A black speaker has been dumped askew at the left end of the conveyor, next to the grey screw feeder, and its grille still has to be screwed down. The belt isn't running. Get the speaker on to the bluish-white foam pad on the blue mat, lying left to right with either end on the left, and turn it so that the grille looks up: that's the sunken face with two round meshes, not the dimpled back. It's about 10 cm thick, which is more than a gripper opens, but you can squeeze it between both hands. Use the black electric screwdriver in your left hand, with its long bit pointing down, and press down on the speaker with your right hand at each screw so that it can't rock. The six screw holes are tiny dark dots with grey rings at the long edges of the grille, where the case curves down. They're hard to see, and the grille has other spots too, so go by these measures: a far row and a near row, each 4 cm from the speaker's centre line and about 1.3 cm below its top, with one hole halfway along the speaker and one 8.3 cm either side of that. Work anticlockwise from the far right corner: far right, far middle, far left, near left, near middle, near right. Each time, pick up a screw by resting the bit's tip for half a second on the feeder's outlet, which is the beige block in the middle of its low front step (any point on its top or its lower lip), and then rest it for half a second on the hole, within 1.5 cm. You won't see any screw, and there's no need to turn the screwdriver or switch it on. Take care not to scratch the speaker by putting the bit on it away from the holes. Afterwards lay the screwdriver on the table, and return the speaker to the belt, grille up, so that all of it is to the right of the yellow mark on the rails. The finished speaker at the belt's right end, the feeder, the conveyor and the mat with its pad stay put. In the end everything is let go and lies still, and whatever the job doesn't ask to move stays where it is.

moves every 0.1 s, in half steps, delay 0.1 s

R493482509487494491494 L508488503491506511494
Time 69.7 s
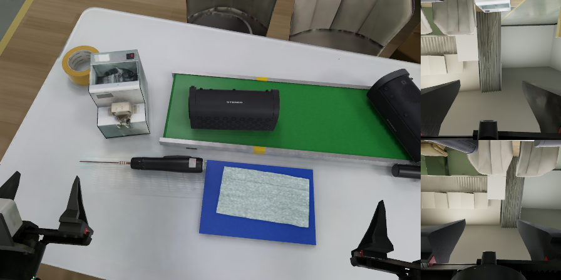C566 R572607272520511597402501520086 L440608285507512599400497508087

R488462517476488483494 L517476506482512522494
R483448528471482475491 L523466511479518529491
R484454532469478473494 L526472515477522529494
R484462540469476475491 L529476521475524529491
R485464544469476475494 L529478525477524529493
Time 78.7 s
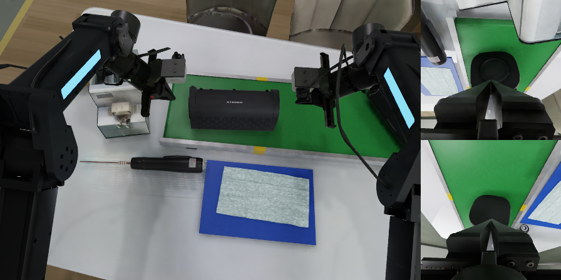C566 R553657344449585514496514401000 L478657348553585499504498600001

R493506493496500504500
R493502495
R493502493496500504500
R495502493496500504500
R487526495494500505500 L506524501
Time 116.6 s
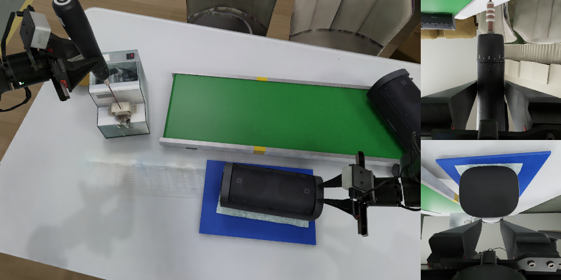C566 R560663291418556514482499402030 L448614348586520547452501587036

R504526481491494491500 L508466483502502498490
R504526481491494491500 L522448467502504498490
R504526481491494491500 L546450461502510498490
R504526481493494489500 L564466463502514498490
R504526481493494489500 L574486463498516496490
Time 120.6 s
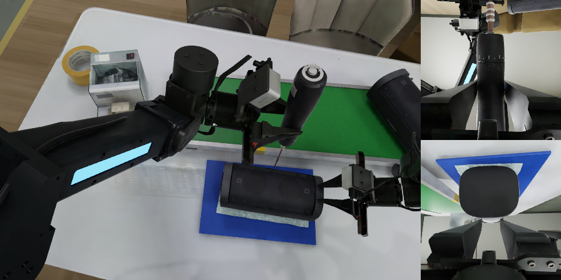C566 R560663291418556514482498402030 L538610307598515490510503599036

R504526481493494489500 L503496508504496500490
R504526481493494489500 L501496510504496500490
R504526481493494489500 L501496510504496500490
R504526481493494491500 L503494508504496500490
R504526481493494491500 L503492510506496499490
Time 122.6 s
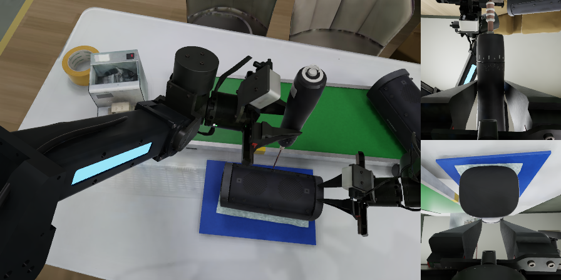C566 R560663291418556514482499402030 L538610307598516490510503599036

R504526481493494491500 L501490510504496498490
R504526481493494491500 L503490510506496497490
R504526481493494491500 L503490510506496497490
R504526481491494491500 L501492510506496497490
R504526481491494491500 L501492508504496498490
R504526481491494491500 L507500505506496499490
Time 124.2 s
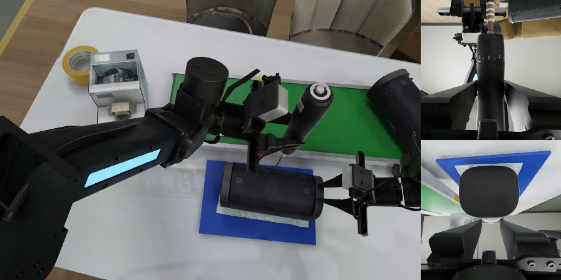C566 R560663291418555514482498402030 L540615305597520490510500599036

R504526481493494489500 L499522508497492506490
R504526481493494489500 L499518508498492504490
R504526481493494489500 L499516508498494504490
R504526481493492491500 L499496510502494500490
R504526481493492491500 L500476514506496495490
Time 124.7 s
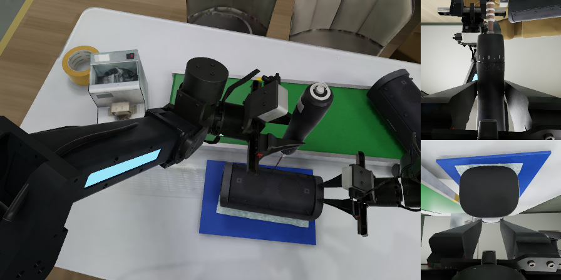C566 R560663291418556514482498402030 L540615305598520490510500599036

R504526481491494491500 L484456520504492496490
R504526481493494489500 L468434524504490496490
R504526481493494489500 L449438530506488495490
R504526481493494489500 L437462531504488496490
R504526481493494489500 L431490532500486498490
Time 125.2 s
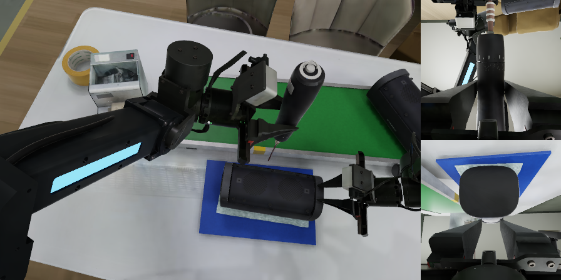C566 R560663291418556514482499402030 L534607308598518495506499600036

R504526481493494489500 L429494532502486500490
R504526481493494491500 L429488532504488498490
R504526481493494491500 L431484528506488495490
R504526481491494491500 L431488528504488498490
R504526481491494491500 L431488530506488497490
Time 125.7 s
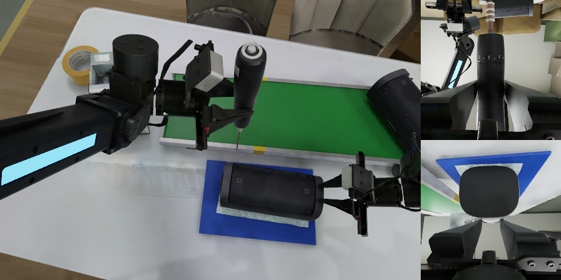C566 R560663291418556514482499402030 L516608316598517505495501600036

R504526481491494491500 L429486530506488497490
R504526481491494489500 L429490528504488498490
R504526481493494489500 L431490528504488498490
R504526481493494489500 L431490528504488498490
R504526481493492489500 L431490528504490498490
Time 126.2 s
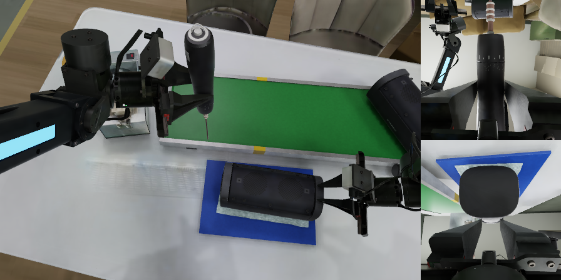C566 R560663291418556514482498402030 L499607323598516515484501599036

R504526481493492491500 L431492528504490498490
R504526481493494491500 L431492528504490498490
R504526481491494489500 L431490528504488500490
R504526481493494489500 L431494528502488500490
R504526481493494489500 L431496530502490498490
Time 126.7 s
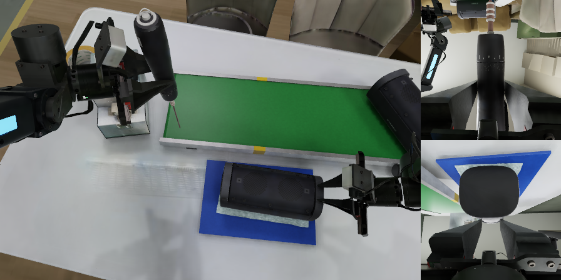C566 R560663291418555514482498402030 L482606330596515525475501597036

R504526481493494489500 L431494530502490498490
R504526481493494489500 L431496528502490498490
R504526481493494491500 L432496526502490498490
R504526481493492491500 L432496526502490498490
R504526481491494491500 L433496528500490498490
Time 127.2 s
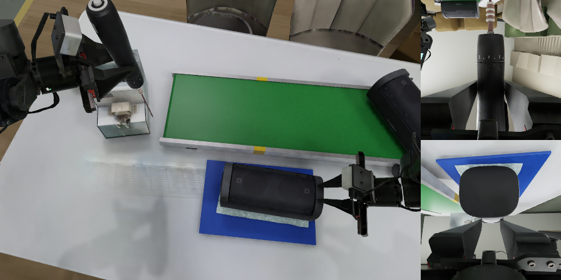C566 R560663291418556514482499402030 L465606337593513534465501594036

R504526481491494491500 L431494528500490498490
R504526481493494489500 L436496525500490498490
R504526481493494489500 L444496520502492498490
R504526481493494489500 L458496517502494498490
R504526481493494489500 L469500514500496500490
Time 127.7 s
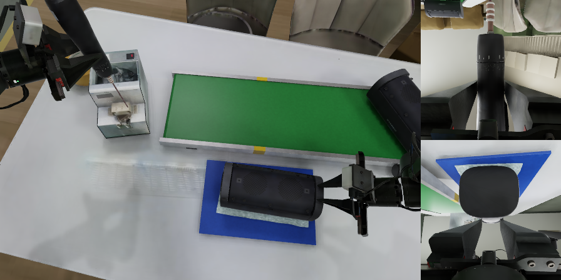C566 R560663291418556514482499402030 L450606344589513543456502590036

R504526481493494489500 L477504513500496502490
R504526481491494491500 L481506512
R504526481493494491500 L483506512500496502490
R504526481493492491500 L487502508
R504526481491494489500 L497504506
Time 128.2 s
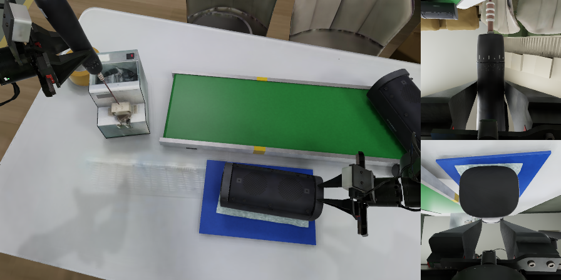C566 R560663291418556514482498402030 L445608346588513546454502589036

R504526481491494489500 L503510506500498504490
R504526481493494489500 L505512507
R504526481493494489500 L509514507499498506490
R504526481493494489500 L507508505
R504526481493494491500 L502502504
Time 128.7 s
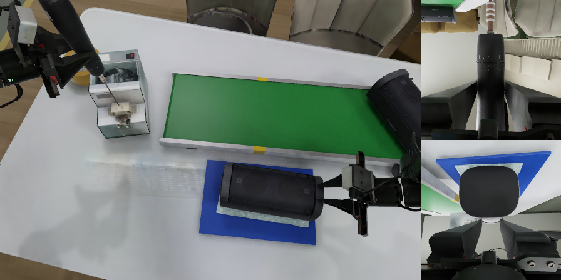C566 R560663291418556514482499402030 L446610347587516546453501588036

R504526481493492491500
R504526481493494491500
R504526481491494489500
R504526481491494489500
R504526481493494489500
R504526481493494489500
R504526481493494489500
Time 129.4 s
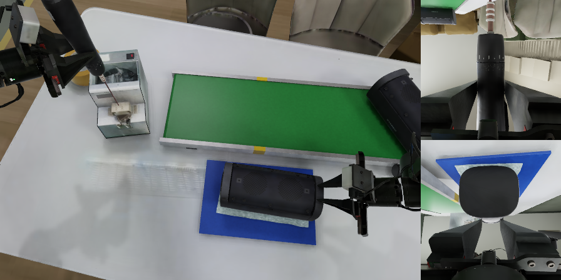C566 R560663291418556514482499402030 L446610347587517547453501588036

R504526481493492491500
R504526481493492491500
R504526481491494491500
R504526481491494489500
R504526481493494489500
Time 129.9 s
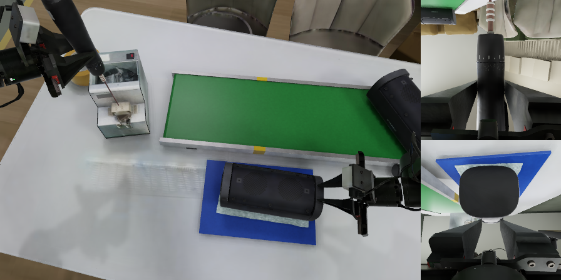C566 R560663291418555514482498402030 L446610347587517547452501588036

R504526481493494489500
R504526481493494489500
R504526481493494489500 L504510502500498502490
R504526481493494489500 L510522503
R504526481493494491500 L510528503498496504490
R504526481493492491500 L508530501494496503490
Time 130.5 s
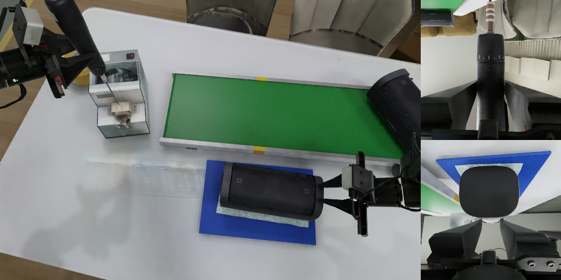C566 R560663291418556514482499402030 L447612348586518548452499588036

R504526481491494491500 L500526500492496501490
R504526481491494489500 L498522500492496501490
R504526481491494489500 L498520500492496501490
R504526481493494489500 L498522500492496501490
R504526481493494489500 L498526500490496501490
R504526481493494489500 L498528500490496501490
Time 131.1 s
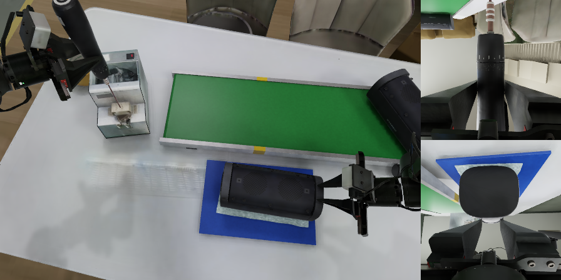C566 R560663291418555514482498402030 L447614348585519548451500587036

R504526481493492491500 L498524498492496501490
R504526481493492491500 L498522498492496501490
R504526481491494489500 L498502498498500498490
R504526481491494489500 L496484496504502496490
R504526481493494489500 L508466479502504496490
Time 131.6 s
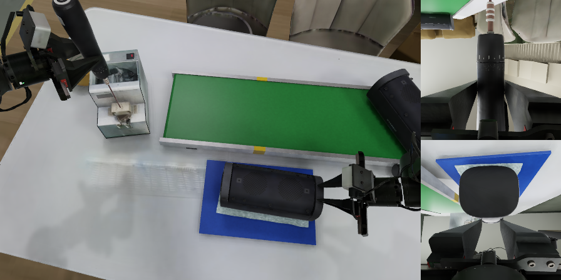C566 R560663291418555514482498402030 L447614348585519548451500587036

R504526481493494489500 L522450463502508496490
R504526481493494489500 L541454455502512496490
R504526481493494489500 L559472455499516494490
R504526481493494489500 L569492456497518494490
R504526481493494491500 L568496460498516496490
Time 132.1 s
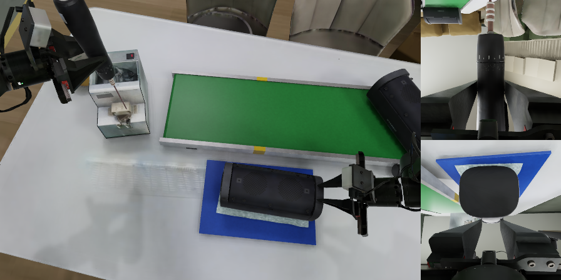C566 R560663291418556514482499402030 L455607341588518544456500590036

R504526481493492491500 L566492462500516496490
R504526481491494491500 L566492464500516496490
R504526481491494491500 L567494466500516496490
R504526481491494489500 L568494464500516496490
R504526481493494489500 L566494464500516496490
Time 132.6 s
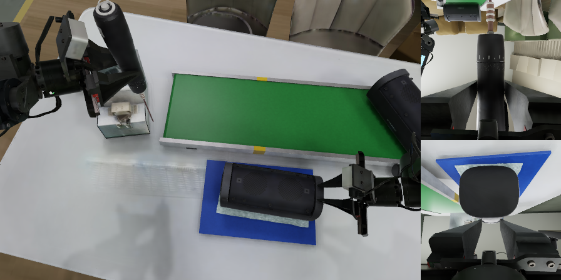C566 R560663291418555514482498402030 L471606333593516532467502594036

R504526481493494489500 L567494466500516496490
R504526481493494489500 L565496466500514496490
R504526481493494489500 L565496466500514496490
R504526481493494489500 L565494468500514496490
R504526481493492491500 L565494470500514498490
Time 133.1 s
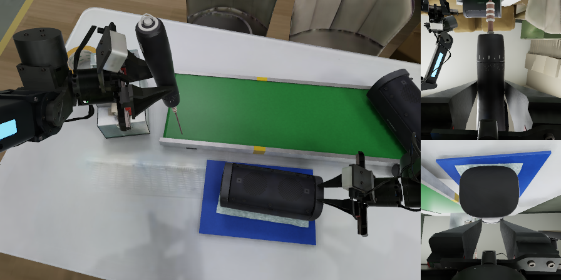C566 R560663291418556514482499402030 L487606325597514520480503598036

R504526481493492491500 L563496469500512498490
R504526481491494491500 L563498471500510498490
R504526481491494489500 L563498473500510498490
R504526481493494489500 L563498473500512498490
R504526481493494489500 L560502475500510498490
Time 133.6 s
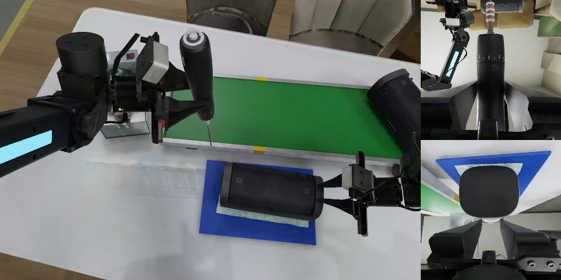C566 R560663291418555514482498402030 L502605317599512507492503600036

R504526481493494489500 L552502480500508498490
R504526481493494489500 L541500487500504498490
R504526481493494491500 L531504492502502500490
R504526481493492491500 L524510497
R504526481491494491500 L520512500502498502490
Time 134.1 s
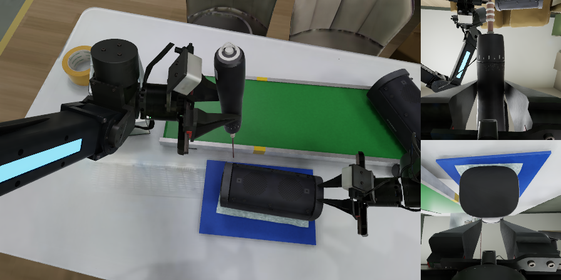C566 R560663291418556514482499402030 L513605312599511499501504600036

R504526481491494489500 L516510500
R504526481491494489500 L510508503
R504526481493494489500 L508510503502496504490
R504526481493494489500 L506514503502496504490
R504526481493494489500 L508518503502496504490
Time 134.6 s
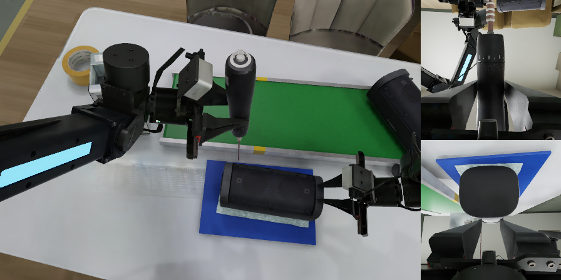C566 R560663291418556514482499402030 L516607310599512498502503600036

R504526481493494491500 L508516503504496504490
R504526481493492491500 L504512504504496504490
R504526481493494491500 L500508504
R504526481491494489500 L498506504
R504526481491494489500 L499504506
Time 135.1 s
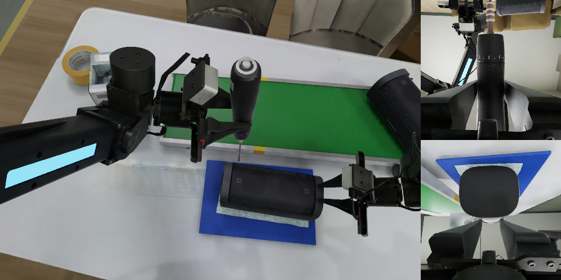C566 R560663291418555514482498402030 L517609310599514498502502600036

R504526481493494489500 L499504506
R504526481493494489500 L499504506
R504526481493494489500 L499504506
R504526481493494491500 L499502506
R504526481493492491500 L500502504
R504526481493494489500
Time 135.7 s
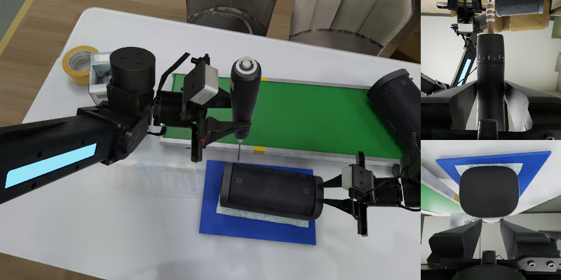C566 R560663291418556514482499402030 L517609310599514499501502600036

R504526481491494489500
R504526481491494489500
R504526481493494491500
R504526481493492491500
R504526481493494491500
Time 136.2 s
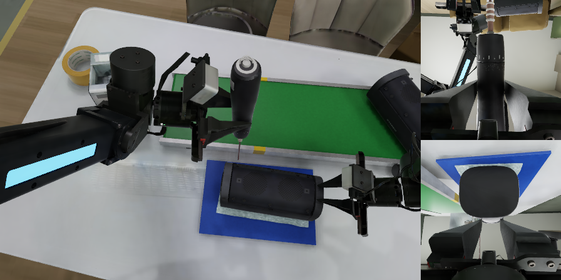C566 R560663291418556514482499402030 L517609311599514500500501600036

R504526481491494489500
R504526481491494489500
R504526481493494489500 L506510495500502502490
R504526481493494489500 L511520493501502506490
R504526481493494489500 L513528488503502508490
R504526481493492489500 L513528488503502508490
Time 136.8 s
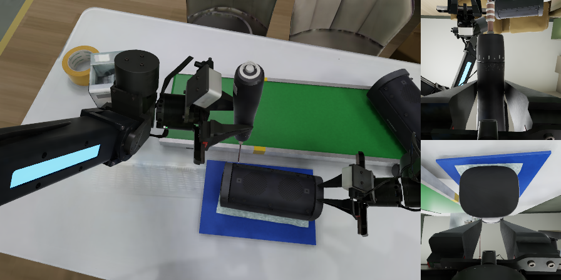C566 R560663291418556514482499402030 L518611310599515499501501600036

R504526481493492489500 L507526491501502506490
R504526481491494491500 L503526494497500506490
R504526481491494491500 L500524496495498507490
R504526481491494491500 L498522498494498505490
R504526481493494489500 L498524498493498507490
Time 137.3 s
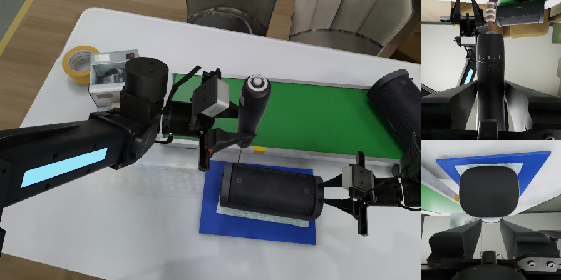C566 R560663291418556514482498402030 L520616308598519499501500600036

R504526481493494489500 L498524498493496507490
R504526481493494489500 L498526498491496507490
R504526481493494491500 L498530498491496507490
R504526481493494489500 L498526498493496507490
R504526481493494489500 L498522500493496507490
R504526481491494491500 L496504502496498500490
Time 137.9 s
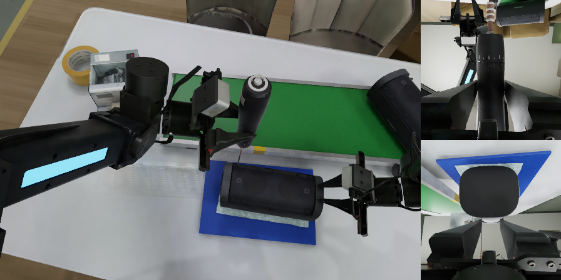C566 R560663291418556514482498402030 L520616308598519499502500600036

R504526481491492491500 L496486502500500496490
R504526481493492491500 L485462508
R504526479493494489500 L475440513500498498490
R504526479493494489500 L456442517502494496490
R504526481493494489500 L442458523502492496490
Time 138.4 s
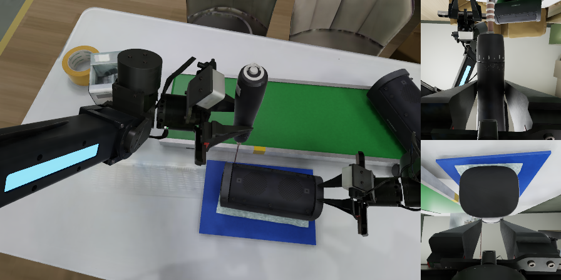C566 R560663291418556514482498402030 L517610311598519501499500600036

R504526481491494489500 L434484524498492496490
R504526481491494491500 L434494526498492498490
R504526481493494489500 L434494524500494496490
R504526481493494489500 L436490521500494496490
R504526481493494489500 L436488519502494496490
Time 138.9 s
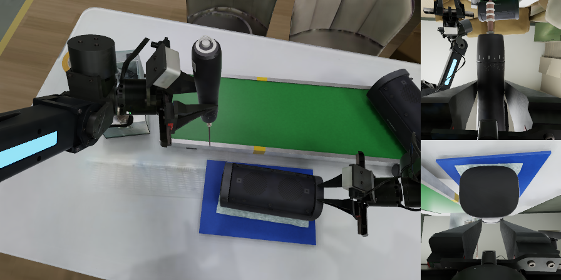C566 R560663291418556514482499402030 L501608319598517512488500599036

R504526481493492491500 L436490521500494496490
R504526481493492491500 L436490521500494496490
R504526481491494491500 L436490521500494496490
R504526481491494489500 L436492523500494496490
R504526481493494489500 L436494523499494494490
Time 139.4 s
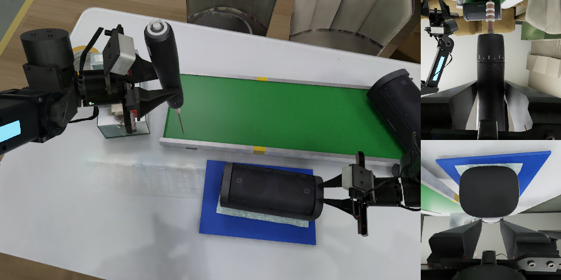C566 R560663291418555514482498402030 L487607325596516521479500598036

R504526481493494489500 L436494523499494494490
R504526481493494489500 L436492521499494494490
R504526481493494489500 L438492521499494494490
R504526481493494489500 L438492521499494494490
R504526481493494491500 L438494523497494494490
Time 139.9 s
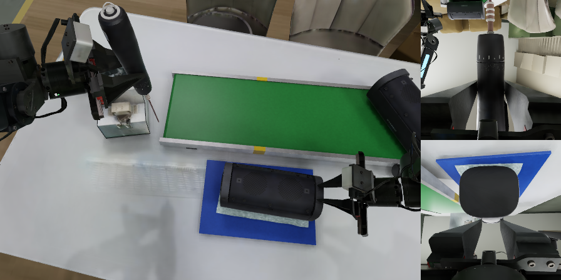C566 R560663291418556514482499402030 L470607334594514531468500595036

R504526481493492491500 L438494523497494494490
R504526481491494491500 L438494521497494494490
R504526481491494489500 L438494521499494494490
R504526481491494489500 L442492521499496494490
R504526481493494489500 L451494516499496494490
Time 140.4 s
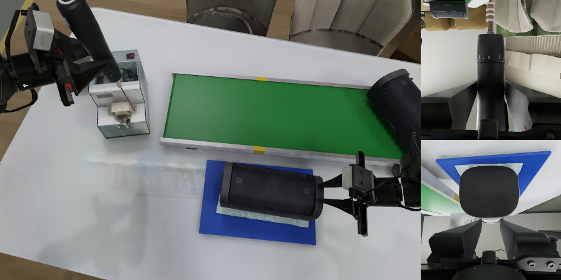C566 R560663291418556514482498402030 L454607342590513541459501591036

R504526481493494489500 L463494510
R504526481493494489500 L473498509498500496490
R504526481493492491500 L481502508498500498490
R504526481493492491500 L485504506498498498490
R504526481491494491500 L489506505
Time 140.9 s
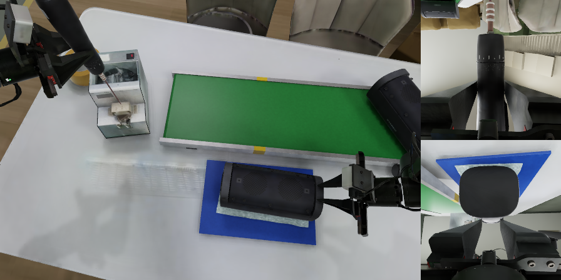C566 R560663291418556514482499402030 L446607346589512545455501589036

R504526481493494489500 L490502503
R504526481493494489500 L498504500498500500490
R504526481493494489500 L504506500
R504526481493494489500 L508510501496500502490
R504526481493494489500 L510510501
